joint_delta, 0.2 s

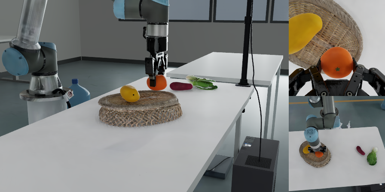R joints 120 -110 -98 -62 90 -175, 580 183 114, 0 1 -100, -43 90 1, 70. Camera 1489 -601 363, -76 61 -24, 62 78 0

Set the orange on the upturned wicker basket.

R500497497505500500460
